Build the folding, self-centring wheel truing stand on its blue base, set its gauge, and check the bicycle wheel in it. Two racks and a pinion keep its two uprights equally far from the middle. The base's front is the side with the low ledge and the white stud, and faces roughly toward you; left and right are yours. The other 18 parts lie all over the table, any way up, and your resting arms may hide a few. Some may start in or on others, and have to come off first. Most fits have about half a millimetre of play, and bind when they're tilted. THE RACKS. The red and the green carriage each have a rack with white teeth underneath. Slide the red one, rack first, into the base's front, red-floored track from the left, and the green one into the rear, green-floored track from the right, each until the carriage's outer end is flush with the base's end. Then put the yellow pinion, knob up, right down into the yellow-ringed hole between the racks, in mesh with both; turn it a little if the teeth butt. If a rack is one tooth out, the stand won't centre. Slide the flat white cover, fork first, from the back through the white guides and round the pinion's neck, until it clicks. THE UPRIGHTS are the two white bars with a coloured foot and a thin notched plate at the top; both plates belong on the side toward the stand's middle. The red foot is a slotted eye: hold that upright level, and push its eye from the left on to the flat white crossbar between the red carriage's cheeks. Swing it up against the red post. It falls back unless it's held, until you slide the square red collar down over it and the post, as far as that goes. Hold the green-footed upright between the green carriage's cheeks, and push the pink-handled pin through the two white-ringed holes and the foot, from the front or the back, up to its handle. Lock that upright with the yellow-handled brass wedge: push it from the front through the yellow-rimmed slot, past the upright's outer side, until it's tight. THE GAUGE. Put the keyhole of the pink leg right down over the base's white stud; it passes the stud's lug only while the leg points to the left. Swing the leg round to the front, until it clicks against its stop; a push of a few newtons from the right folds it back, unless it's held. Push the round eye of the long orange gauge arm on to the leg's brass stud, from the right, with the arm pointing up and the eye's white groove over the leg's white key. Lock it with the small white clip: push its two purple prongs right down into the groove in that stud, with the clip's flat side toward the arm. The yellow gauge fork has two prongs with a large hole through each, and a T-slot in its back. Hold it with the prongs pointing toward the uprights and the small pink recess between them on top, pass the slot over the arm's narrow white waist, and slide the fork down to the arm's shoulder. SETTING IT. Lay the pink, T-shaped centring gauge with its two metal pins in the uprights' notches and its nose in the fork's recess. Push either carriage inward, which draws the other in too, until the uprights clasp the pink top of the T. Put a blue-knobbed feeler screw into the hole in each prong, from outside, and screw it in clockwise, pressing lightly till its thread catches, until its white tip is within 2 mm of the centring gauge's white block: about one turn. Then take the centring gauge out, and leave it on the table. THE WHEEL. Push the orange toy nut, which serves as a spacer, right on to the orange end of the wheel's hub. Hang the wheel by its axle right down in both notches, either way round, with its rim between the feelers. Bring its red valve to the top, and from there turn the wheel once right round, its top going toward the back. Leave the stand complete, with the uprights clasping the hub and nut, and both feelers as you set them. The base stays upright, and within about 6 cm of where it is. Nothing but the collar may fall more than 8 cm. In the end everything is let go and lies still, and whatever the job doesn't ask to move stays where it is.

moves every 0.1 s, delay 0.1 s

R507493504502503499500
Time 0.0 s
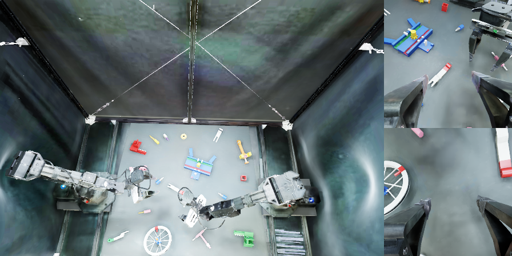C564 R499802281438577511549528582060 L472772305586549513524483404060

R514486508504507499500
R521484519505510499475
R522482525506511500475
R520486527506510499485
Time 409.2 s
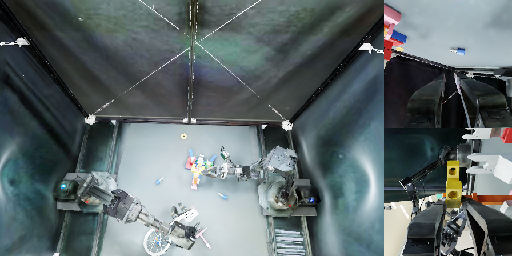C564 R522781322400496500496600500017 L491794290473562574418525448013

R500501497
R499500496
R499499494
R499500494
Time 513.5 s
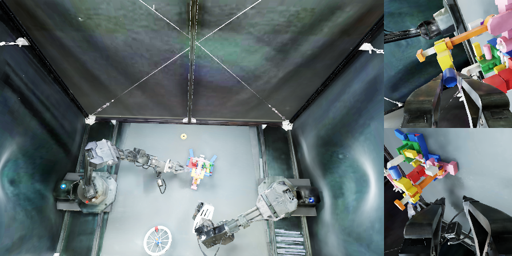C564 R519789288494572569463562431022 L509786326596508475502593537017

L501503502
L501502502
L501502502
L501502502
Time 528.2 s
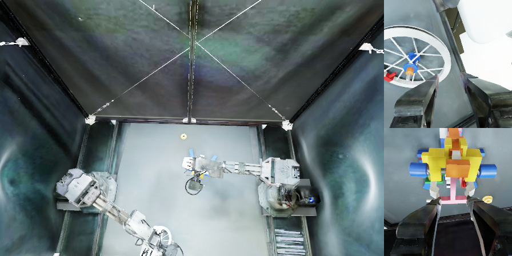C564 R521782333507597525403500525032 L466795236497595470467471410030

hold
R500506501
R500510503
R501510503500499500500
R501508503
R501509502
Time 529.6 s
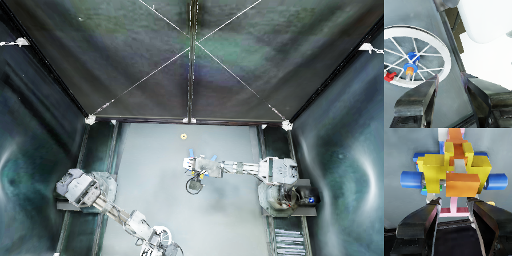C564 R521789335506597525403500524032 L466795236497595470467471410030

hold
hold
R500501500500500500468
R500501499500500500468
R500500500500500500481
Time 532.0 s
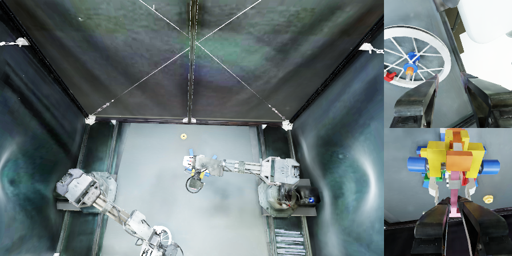C564 R522782335507597524403501524007 L466795236497595470467471410030

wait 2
R501494501
R503489502500499500494
R515483507501497500494
R526481512500496500494
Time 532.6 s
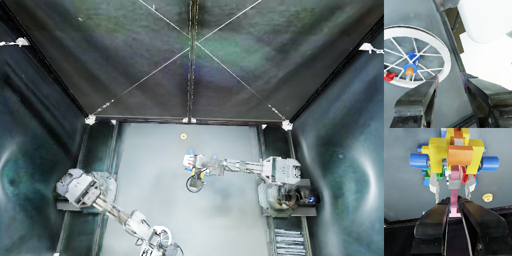C564 R523778336506597525402500522007 L466795236497595470467471410030

R524488509
R530500506500498499494
R536509501500497498494
R540511500500496499494
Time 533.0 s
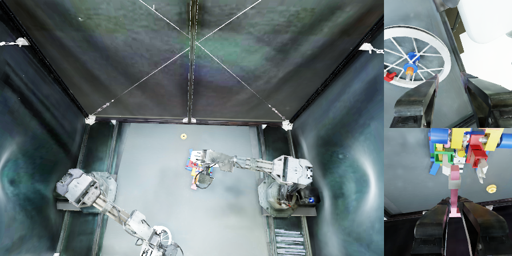C564 R531774339504597525402499519007 L466795236497595470467471410030

R540517495500496498494
R540523491500497498494
R537525488500496498494
R534528484500496497494
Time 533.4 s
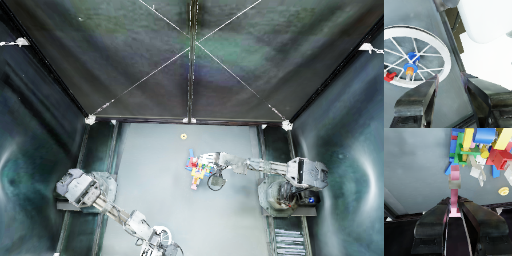C564 R545779337502597526401498515007 L466795236497595470467471410030

R532530481500496497494
R529532478499496497494
R527534476499497497494
R527536475500497497494
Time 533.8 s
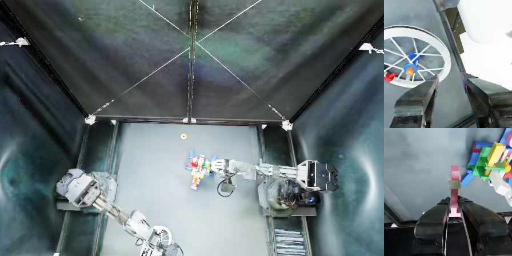C564 R554787331501597525401498511007 L466795236497595470467471410030

R525535474500497497494
R522536473500496497494
R521537473500496497494
R520537474500496497494
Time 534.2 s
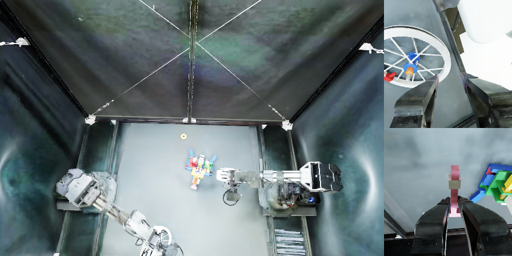C564 R559795323500597526400498509007 L466795236497595470467471410030

R518537478500496496494
R516536482500497495494
R514533486500497495494
R513529489500498496494
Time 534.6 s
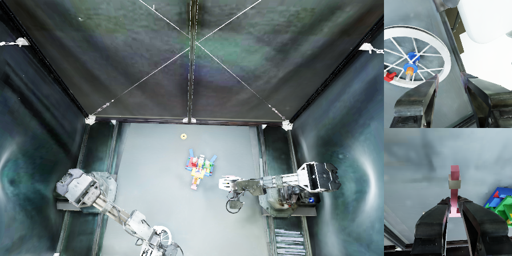C564 R562806316499597525400497505007 L466795236497595470467471410030

R513525490500498496494
R512519493501499496494
R511518496501499495494
R511518498501499495494
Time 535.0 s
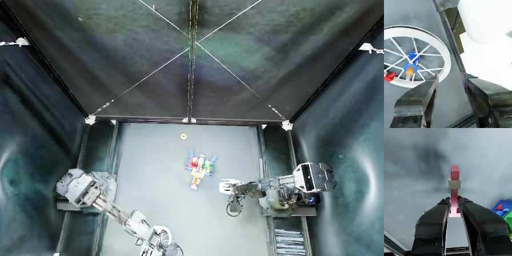C564 R562810314498597526400497504007 L466795236497595470467471410030

R511519498500499495494
R511518499500499496494
R511516498500499496494
R511515499500500496494
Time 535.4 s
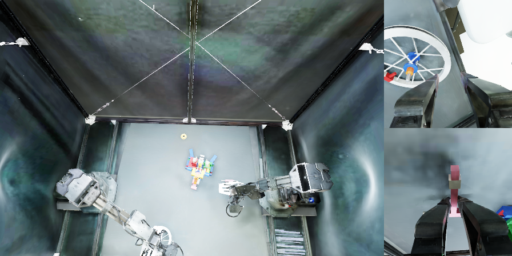C564 R562813314498597525400497504007 L466795236497595470467471410030

R511515499501500495494
R512513499501500495494
R512510499500499495494
R511509499500499496494
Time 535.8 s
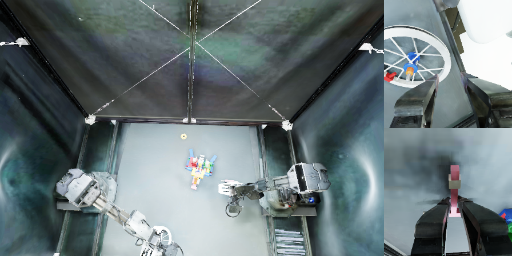C564 R562815314498597526400497504007 L466795236497595470467471410030

R511509499500499496494
R511509499500499496494
R508506499500500497494
R505504499
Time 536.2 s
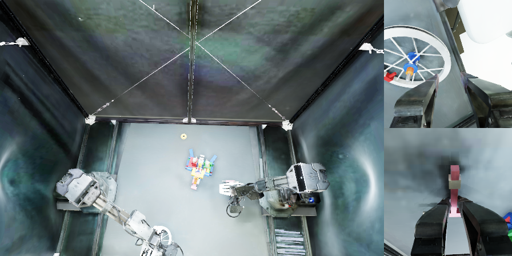C564 R564816314500597526400499504007 L466795236497595470467471410030

R503502499
R502501499
hold
hold
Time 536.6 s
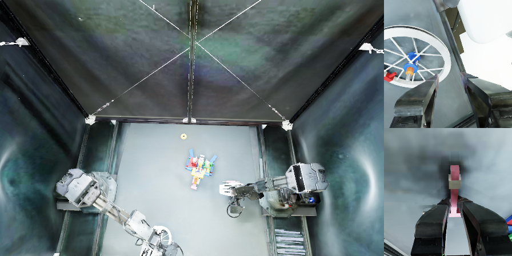C564 R565817313501597526400500503007 L466795236497595470467471410030

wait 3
R500500500500500500514 L500505499
R500500501500499500509 L499510497
R500495499500500500506 L500515495
R500489497 L498516495
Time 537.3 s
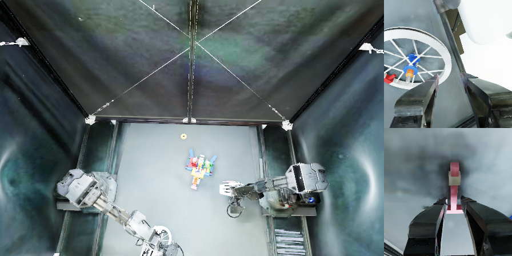C564 R565817313501597526400500504016 L466797235497595470467471410030

R500482495 L497514495
R498479494 L496510496
R496480495 L496508496
R493482495 L497506498
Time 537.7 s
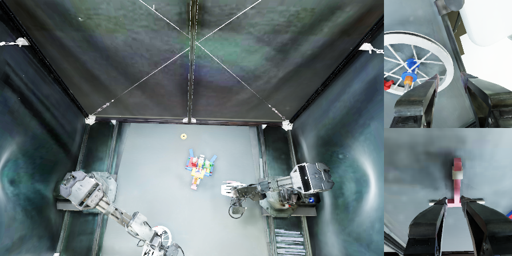C564 R567812312503597526400502504016 L467801234498595470468471410030

R493484496 L497505497
R493488497 L496504497
R493492498 L496506497
R492494498 L496508496
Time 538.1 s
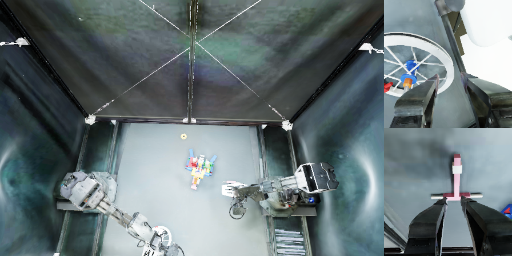C564 R567809311503597526400502504016 L467802234498595470468471410030

R492495498 L496508496
R493495499 L496508497
R493496499 L496508496
R495497499 L496507497
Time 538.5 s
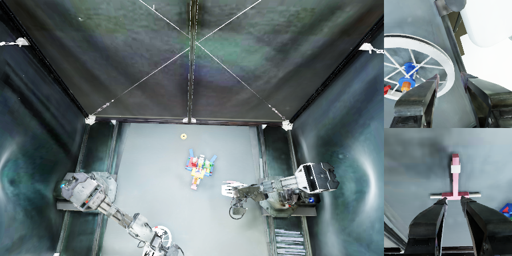C564 R566808311502597526400501504016 L467804234498595470468471410030

R497498499 L496505497
R498499500 L496504498
L497502498
L496502498
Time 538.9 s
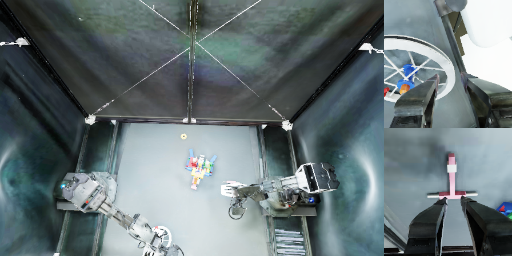C564 R565807311501597526400500504016 L466805233497595470468471410030

L496502498
L497502499
L498501499
hold
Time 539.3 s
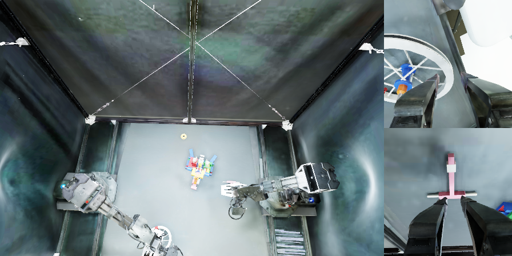C564 R565807311501597526400500504016 L466805233497595470467471410030

hold
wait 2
L500500500500500500470
L500500500501500500470
L501500500501500500483
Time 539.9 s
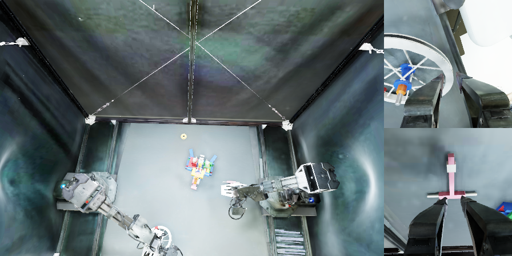C564 R565807311501597526400500504016 L465805233497595470467471410010

L501500500500500500490
L500499499500500500490
L501499500500499500490
hold
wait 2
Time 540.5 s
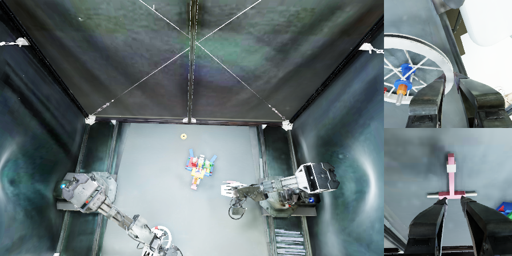C564 R565807311501597526400500504016 L465805233497595470467471410010

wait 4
R499498498499497507500 L501495500
R497496497498496514500 L500491500
R497496494497494519506 L501481500
R498496493497493519506 L501471500
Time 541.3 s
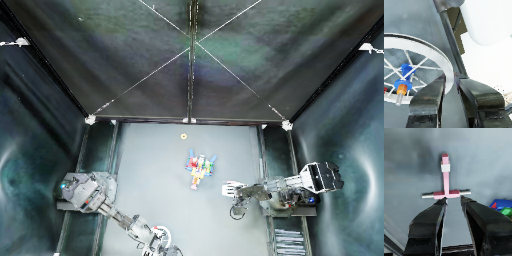C564 R563806310486596524401486500018 L465804233495596472468472410010

R497497492497492519500 L503469501501505496490
R494498491496493519500 L504472502502509495490
R491499491495494519500 L507477509505514492490
R488498491495493519500 L510478515506517491490
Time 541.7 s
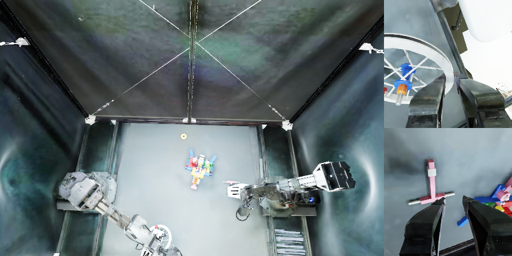C564 R559803307461590517408462492021 L466797235496597476460476412010

R484498491494494519500 L513482522507519490490
R482499492492495519500 L515486526508519490490
R478499493491495518500 L518490532508518490490
R476499493490495517500 L520492536508518490490
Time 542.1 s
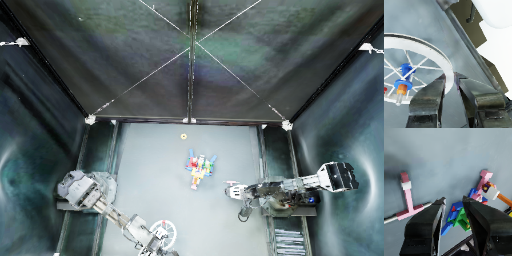C564 R551800304438579507421439489021 L469795242501599486438490422010

R476499493488496516500 L521494539508517490490
R474497492486498516500 L519497541508517490490
R475494492484499515500 L519500542508517490490
R477493491484497514500 L520501542509518490490
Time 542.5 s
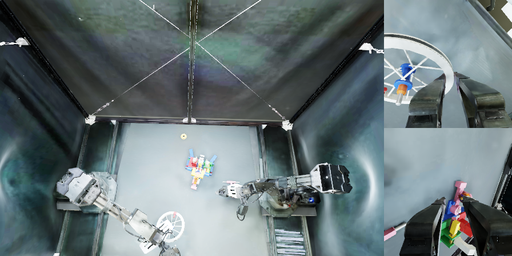C564 R541798301424565492435424494021 L476795255509599495422504438010

R478490488484495514500 L520502543509518491490
R478488484484493514500 L519502543509518491490
R480486480484492513500 L518504543509517491490
R481485478484491512500 L518505542509517490490
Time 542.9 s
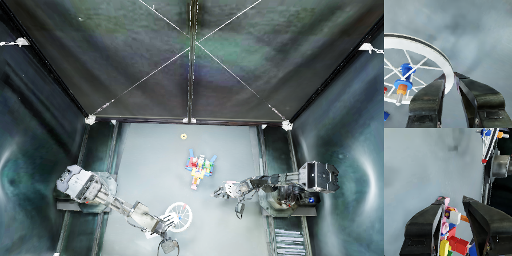C564 R533795295416549475449414503021 L483797268519598503411519459010

R486487480485492510500 L517506539508517491490
R489491483487493507500 L515507536508517491490
R494495490492496504500 L509503526506511494490
R494497493493497503500 L507504521505510494490
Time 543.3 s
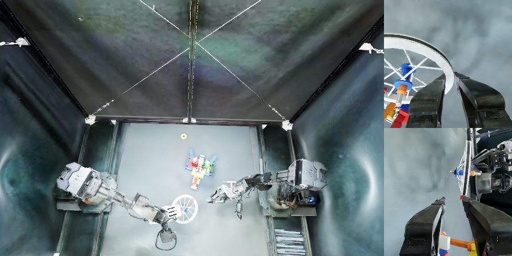C564 R529791289415536461458410509021 L488801280529595508407530480010

R494499493493497502500 L507505519505510494490
R493499493493496502500 L507506519505510494490
R495500495494498501500 L504504515503507496490
R498500499496499501500 L502505511503506497490
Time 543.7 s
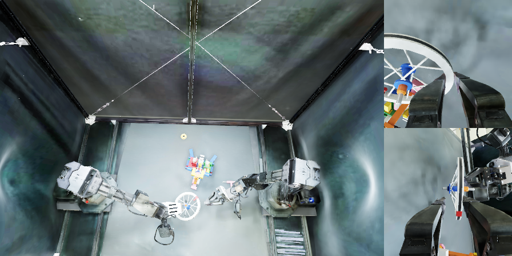C564 R527791286416531455460409512021 L491803284535593509407536492010

R500500500497501500500 L501506510503505497490
L501507509503506497490
L499509509503505498490
L499510509503505498490
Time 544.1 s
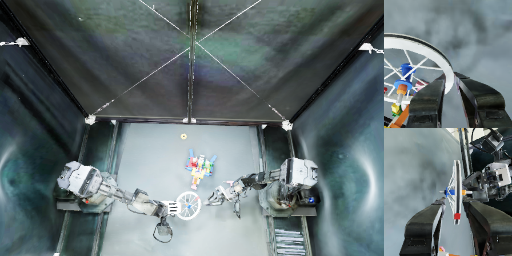C564 R526790286416530455460409513021 L492804286540591509408540500010

L499510508503505498490
L499510508503504499490
L498508507
L497506506
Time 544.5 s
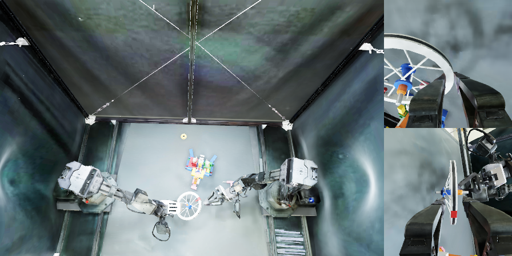C564 R526790286416530455460409514021 L493806287542590510409542507010

R502501500 L497505505
R502502500 L496504505
L496504505
L497504505
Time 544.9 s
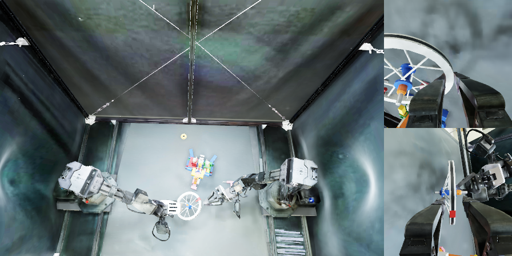C564 R526790286416530455460409515021 L493806287542590510409542507010

L498502504
L498502503
L499502501
L499501501
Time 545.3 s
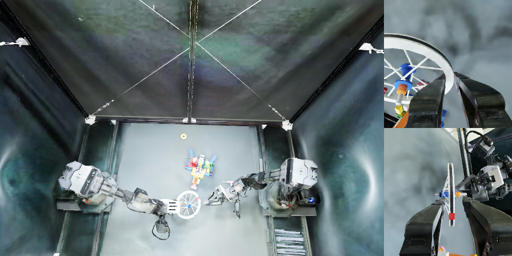C564 R526790286416530455460409515021 L492807288542590510409541507010

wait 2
R496502498
R492503495
R489505494
R486502492500498501500
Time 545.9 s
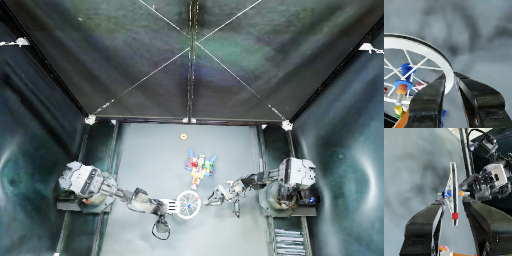C564 R525792286416531455459410516021 L492807288542590510409541507010

R487500494
R488499494
R489499494
R490499495
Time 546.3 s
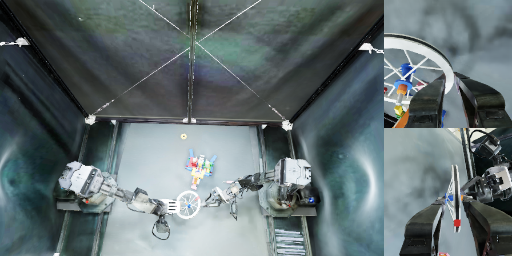C564 R523794284416531454458411516021 L492807288542590510409541507010

R490498495
R489498495
R489499495
R488499495
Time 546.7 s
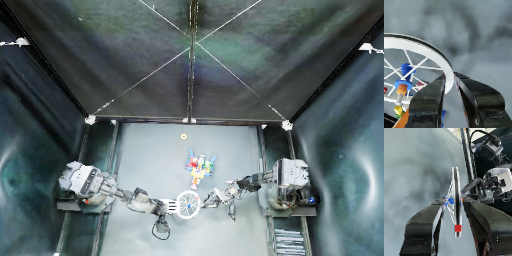C564 R521794283417531454458411517021 L492807288541590510409541506010

R491498495
R493497496
R495496497
R495496498
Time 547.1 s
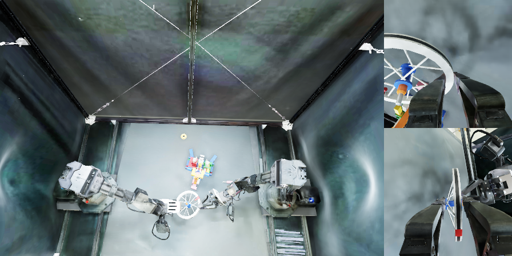C564 R520795283417531454458411517021 L492807288541590510409541506010

R495495498
R495496498
R496497498
R498498499
R499498499
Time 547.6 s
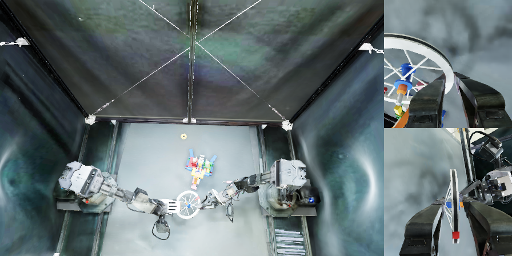C564 R518794282416530454459410516021 L492807288541590510409541506010

hold
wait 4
R500500500500500501479
R500500499500500500479
R500500500500501500490
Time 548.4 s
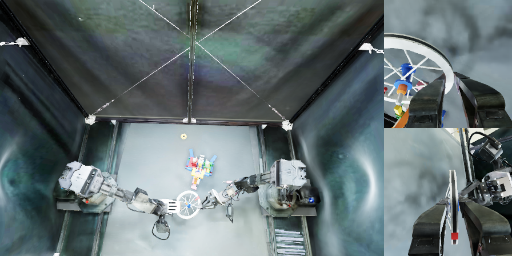C564 R518794282416530454460410515009 L492807288541590510409541506010

R500501500500501500491
R500500500500500500491
R500499500500500500491
hold
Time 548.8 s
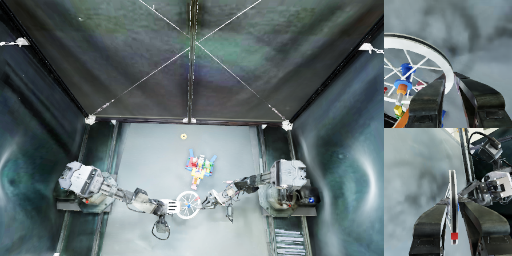C564 R518794282416530454460410515009 L492807288541590510409541507010

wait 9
L500500500500500500514
L500500500499500500511
L499501500500500500509
hold
L499501498
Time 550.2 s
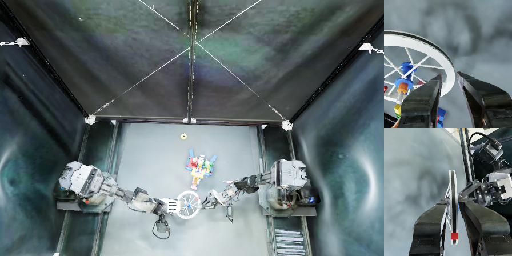C564 R518794282416530454459410515009 L492807289542590510409541506021

L498501497
L496495498
L494489497
L491482495
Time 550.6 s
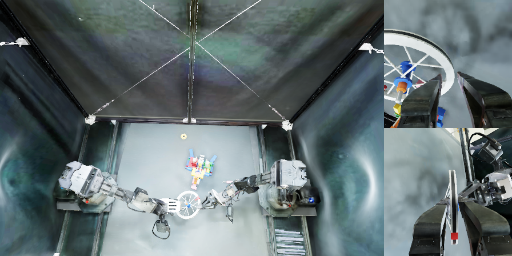C564 R518794282416530454459410515009 L492806289541590511409541505021

L489476495
L488475495
L486475495
L490484495
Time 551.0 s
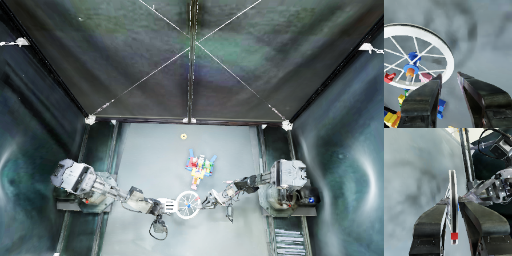C564 R518794282416530454459410515009 L489798288542590511409542505021

L494493497
L496499498
L497499499
L498499498
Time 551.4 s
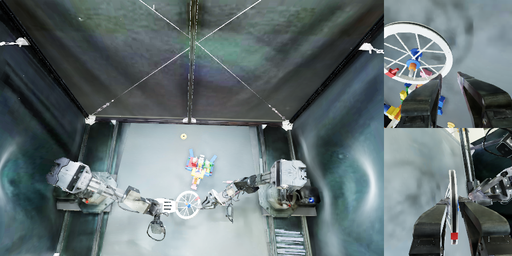C564 R518794282416530454459410515009 L488796287542590511409541505021

hold
hold
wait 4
L497498514499500501500
L493495529499501503500
